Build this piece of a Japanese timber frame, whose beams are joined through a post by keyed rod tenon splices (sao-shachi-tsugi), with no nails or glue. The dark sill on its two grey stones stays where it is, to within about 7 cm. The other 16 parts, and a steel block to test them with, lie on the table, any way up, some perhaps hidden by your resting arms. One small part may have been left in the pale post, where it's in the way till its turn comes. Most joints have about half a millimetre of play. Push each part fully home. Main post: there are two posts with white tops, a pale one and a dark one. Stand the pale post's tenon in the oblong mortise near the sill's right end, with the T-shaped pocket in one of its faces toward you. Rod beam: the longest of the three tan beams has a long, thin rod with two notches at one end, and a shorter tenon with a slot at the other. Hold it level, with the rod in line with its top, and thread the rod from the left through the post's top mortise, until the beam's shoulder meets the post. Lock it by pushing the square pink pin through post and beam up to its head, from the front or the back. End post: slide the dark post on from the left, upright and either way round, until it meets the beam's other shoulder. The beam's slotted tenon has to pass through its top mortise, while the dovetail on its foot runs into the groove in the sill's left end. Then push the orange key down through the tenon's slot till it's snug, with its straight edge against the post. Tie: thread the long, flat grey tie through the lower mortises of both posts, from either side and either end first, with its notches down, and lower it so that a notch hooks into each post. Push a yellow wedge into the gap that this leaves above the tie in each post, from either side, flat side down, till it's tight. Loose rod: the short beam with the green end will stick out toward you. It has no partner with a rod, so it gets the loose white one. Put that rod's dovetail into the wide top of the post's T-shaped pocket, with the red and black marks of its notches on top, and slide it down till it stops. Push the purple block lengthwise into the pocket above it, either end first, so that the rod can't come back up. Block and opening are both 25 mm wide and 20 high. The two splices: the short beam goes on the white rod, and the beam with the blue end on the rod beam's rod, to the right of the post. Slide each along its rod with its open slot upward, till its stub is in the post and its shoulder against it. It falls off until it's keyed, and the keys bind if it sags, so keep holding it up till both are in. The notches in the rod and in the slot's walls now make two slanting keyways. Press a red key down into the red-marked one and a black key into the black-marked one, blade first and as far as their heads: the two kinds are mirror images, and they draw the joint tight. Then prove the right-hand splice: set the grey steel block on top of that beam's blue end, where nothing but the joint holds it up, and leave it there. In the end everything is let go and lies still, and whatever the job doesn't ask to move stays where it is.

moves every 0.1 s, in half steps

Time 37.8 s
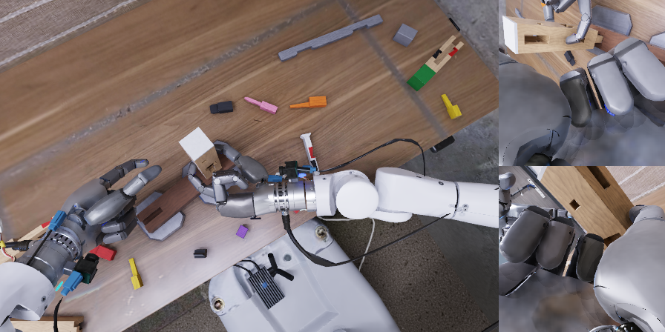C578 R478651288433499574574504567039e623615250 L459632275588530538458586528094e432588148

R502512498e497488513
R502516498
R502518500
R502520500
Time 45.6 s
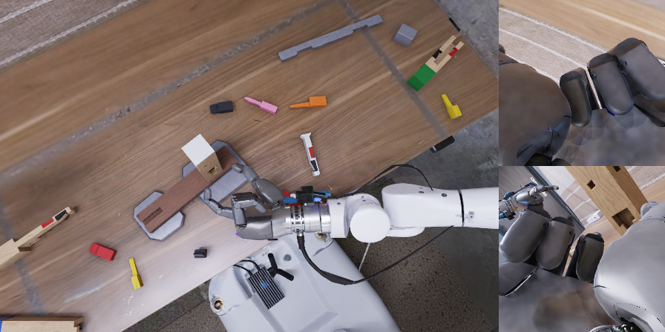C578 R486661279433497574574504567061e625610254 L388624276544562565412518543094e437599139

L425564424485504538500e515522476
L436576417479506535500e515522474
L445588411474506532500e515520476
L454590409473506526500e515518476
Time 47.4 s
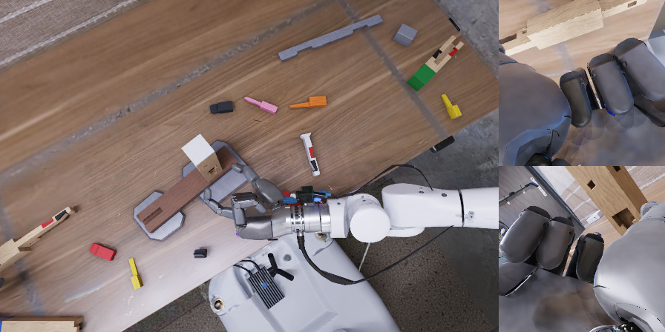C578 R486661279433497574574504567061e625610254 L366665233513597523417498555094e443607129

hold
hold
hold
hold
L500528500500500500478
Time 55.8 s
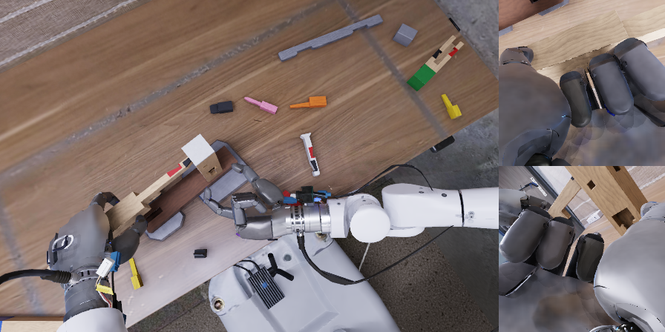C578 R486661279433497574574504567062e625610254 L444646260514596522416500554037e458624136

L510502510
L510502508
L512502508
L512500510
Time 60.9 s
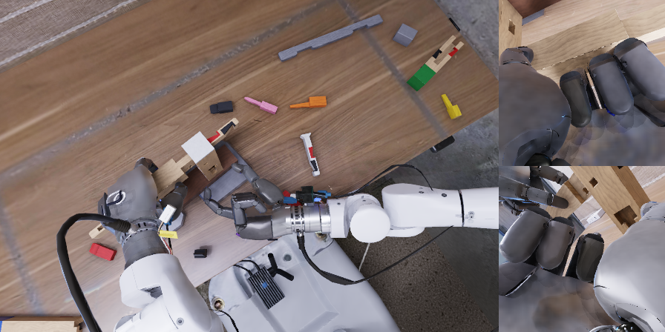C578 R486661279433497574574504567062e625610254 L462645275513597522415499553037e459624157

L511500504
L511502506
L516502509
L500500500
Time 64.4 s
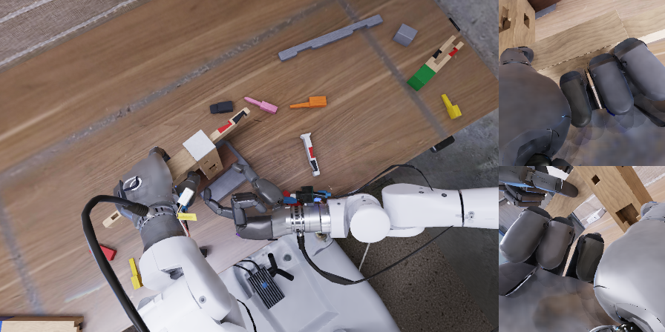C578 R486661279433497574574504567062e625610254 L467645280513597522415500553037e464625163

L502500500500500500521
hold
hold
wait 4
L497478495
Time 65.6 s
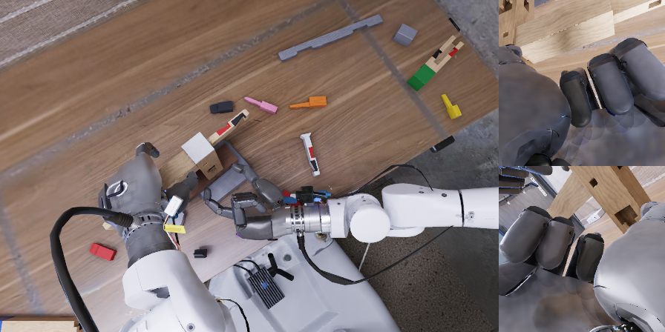C578 R486661279433497574574504567062e625610254 L466632278515595528415498552065e462624162

L475420499539494492515e521528455
L473424496549490488508e550548434
L474424495554488485500
L474430493552488483500
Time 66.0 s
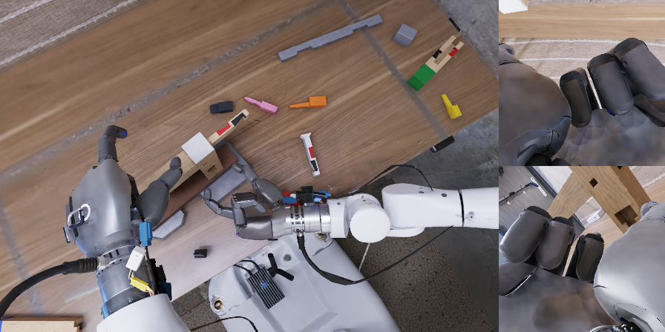C578 R486661279433497574574504567062e625610254 L461615279519578560411487544076e469631152

L474436493548488484500
L476452495536490488500
L483468495527492492500
L487480497517494494500
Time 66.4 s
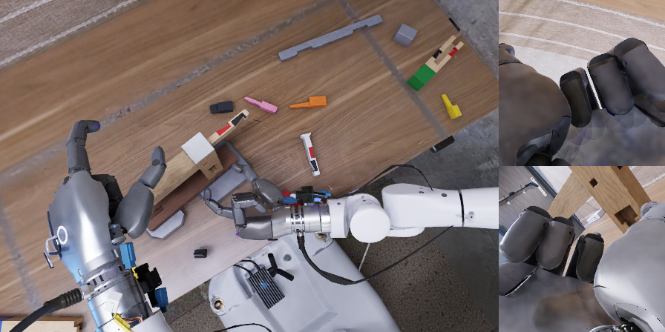C578 R486661279433497574574504567062e625610254 L458605279519559578408483536076e481636145

L491488496511496496500
L493494497505498497500
L496500499
hold
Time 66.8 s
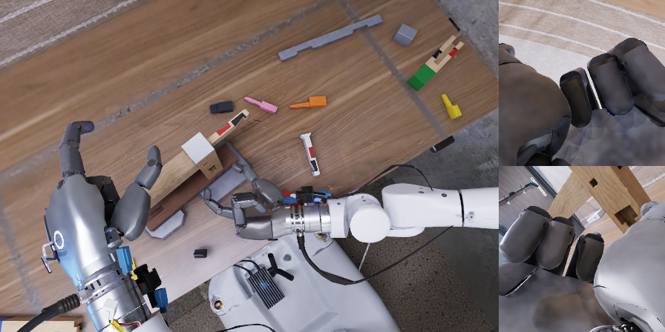C578 R486661279433497574574504567062e625610254 L457604279520556581407483534076e483637144

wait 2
L491508498e501500494
L470526492500494498500e502502481
L437552483499488494500e506502468
L405580467498480492500e508502451
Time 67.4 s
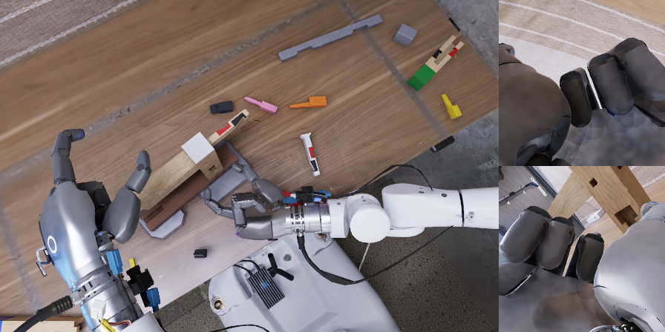C578 R486661279433497574574504567062e625610254 L450609277518554582405486530076e484637140

L374604445498472490500e509500437
L352622419498466488500e513498426
L334630390498460488500e516494419
L319632356498454488500e516488413
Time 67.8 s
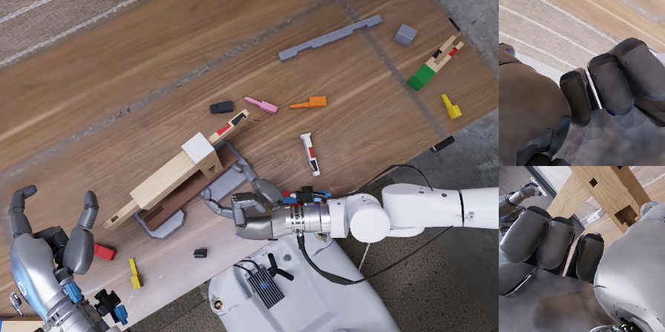C578 R486661279433497574574504567062e625610254 L422631261503552585400495507076e487637126

L313628320499448488500e516482411
L317616289500444492500e516478411
L329600268501442494500e516474413
L348580262499442496500e514472421
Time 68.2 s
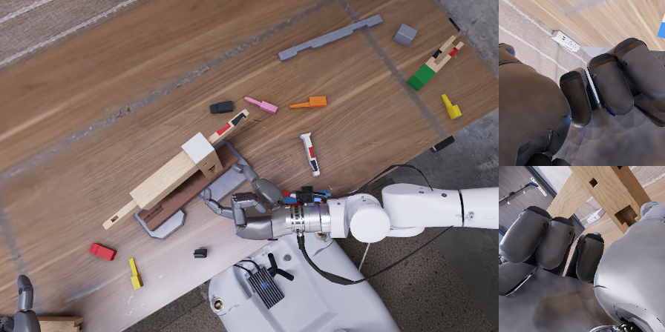C578 R486661279433497574574504567062e625610254 L388651221474550583405503469076e490633110

L372558267498446500500e512470432
L402536294498456502500e510472443
L429524335498466502500e507478456
L458512396498478502500e504486473
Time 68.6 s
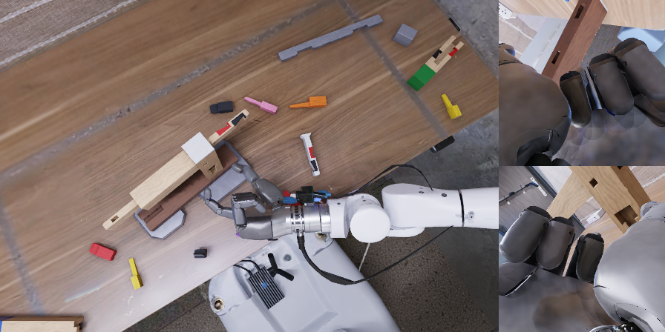C578 R486661279433497574574504567062e625610254 L370658185452550572418502443076e492628101

L483502457498492502500e502494489
L496498491
hold
hold
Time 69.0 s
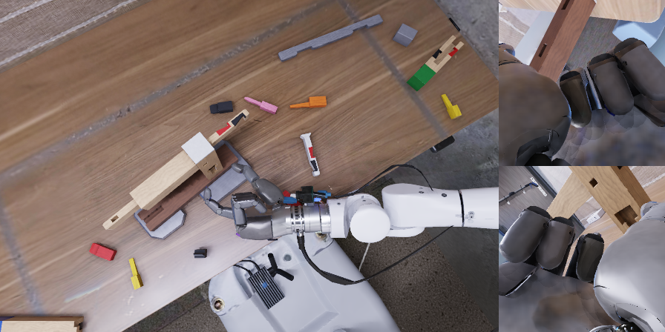C578 R486661279433497574574504567062e625610254 L369658182450550571419501442076e492628099

hold
L473516496500494500500
L448530495500490500500
L434532497500488500500
L454516504500494500500
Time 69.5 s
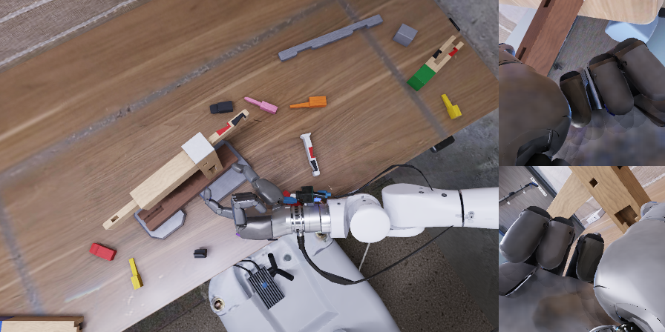C578 R486661279433497574574504567062e625610254 L360664180446550567423502437076e487630106

L457516519500496500500
L452528533
L460524533
L469518535500498502489
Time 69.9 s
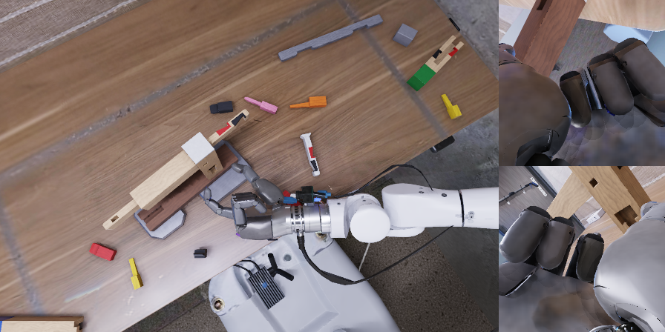C578 R486661279433497574574504567062e625610254 L352669184445551566424502435074e481632113

L469520539500498502489
L478516533502500500495
L488504521
L494498509500500502460
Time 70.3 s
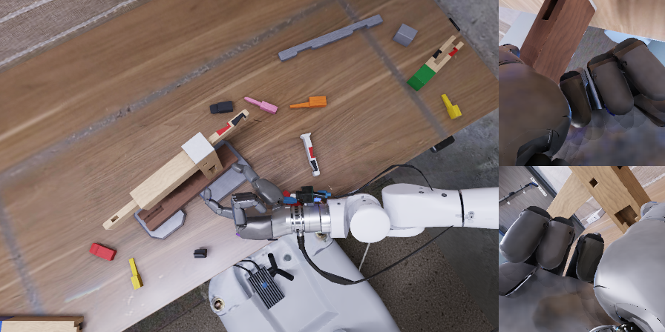C578 R486661279433497574574504567062e625610254 L349672189444550566424502435054e478632119

L497498507500500500460
L498498502500500500460
L500498502500500500463
L500498502500502500463
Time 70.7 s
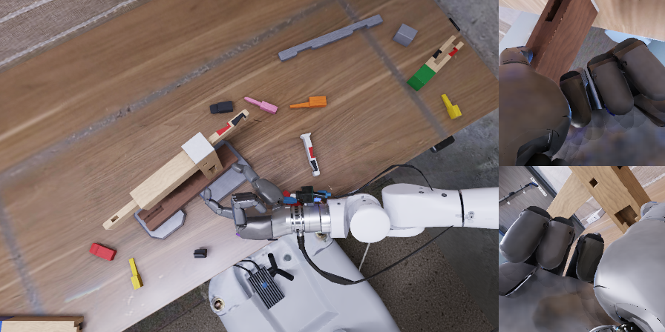C578 R486661279433497574574504567062e625610254 L349672189444550566424502435040e478632119

L498498502500502500463
L500476502
L500454502
L498434500
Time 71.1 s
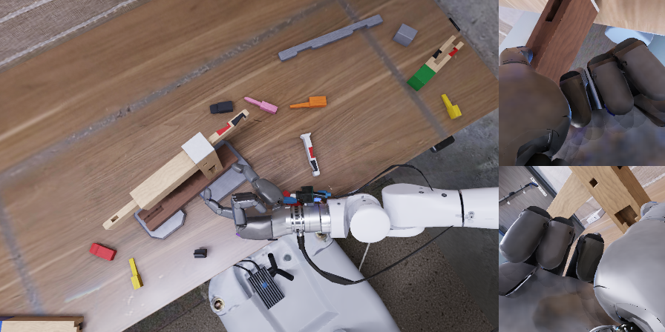C578 R486661279433497574574504567062e625610254 L350668189446551566424503435040e478632118

L494430499
L496454499
L498478500
L500494500
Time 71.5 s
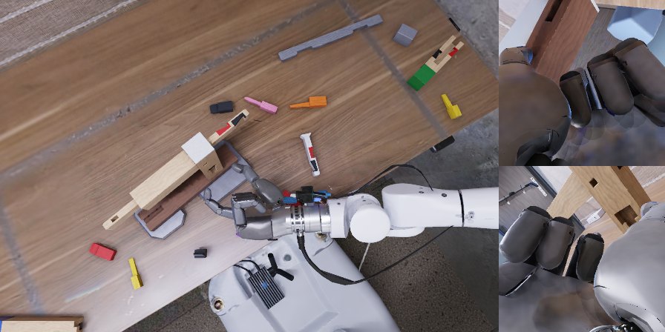C578 R486661279433497574574504567062e625610254 L349661189445551567424502435040e478631116

L498496500
L498494500
L498494500
L498494500
L498496500
hold
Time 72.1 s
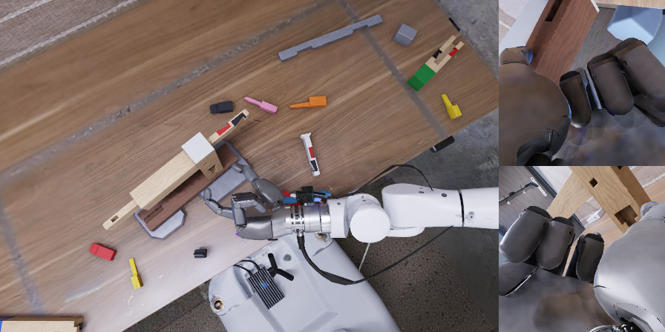C578 R486661279433497574574504567062e625610254 L349661189445550567424502436040e477631115

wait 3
R488518484497494486500 L505470483505498487490
R475534468492490471500 L509442465509498474490
R467534458491486465500 L508402451512498469490
R464530454491484465500 L507390445515498466490
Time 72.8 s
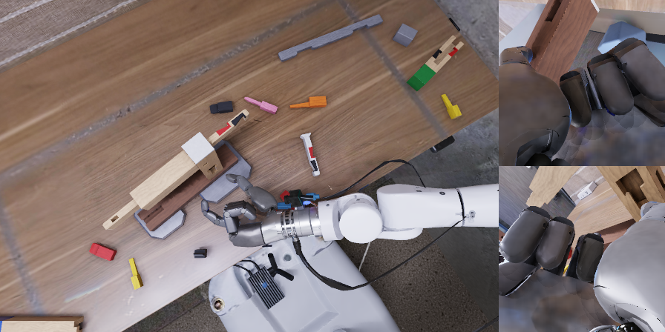C578 R482669273429515569569493572062e623608256 L352651183457557570427523436040e475628111

R469526461492486471500 L505392446515498466490
R473520469495488477500 L503396448514498468490
R481516479496492482500 L507412464516496468490
R487508484498496488500 L512426479516496468490
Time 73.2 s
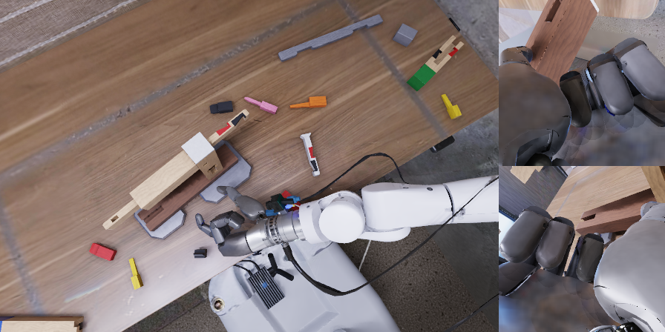C578 R477673268428529563562486577062e617607259 L355636176471558576436548440040e466621109

R494504493 L527460511520498459490
R497500495 L539486518520496447490e419386456
Re496490509 L556506533522494430490e421388474
Re496490509 L570512551528494419490e423380483
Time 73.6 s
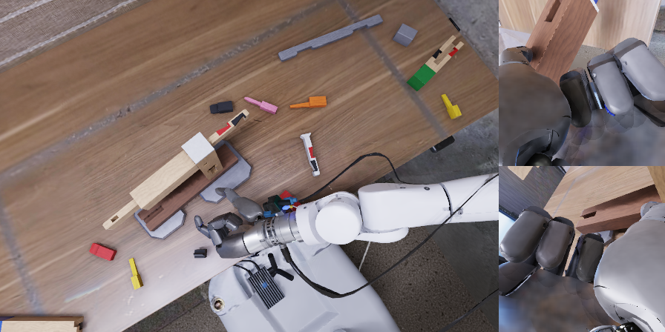C578 R477673267428530563562485577062e616607260 L361635182485554583450568446040e456609104

L579514563534494411490e427370485
L586520568535492405490e433374494
L585528566535490403490e444386504
L579534563534488407490e452404514
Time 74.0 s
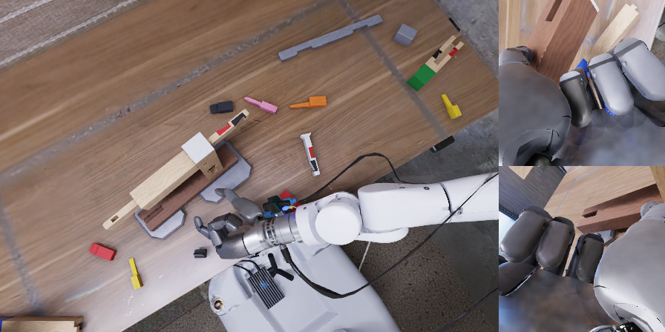C578 R477673267428530563562485577062e616606261 L377637196509535593491594466040e447593103

L567542555532486418490e462428522
L554550542523490434490
L558554541522492440490
L560544551527490443490
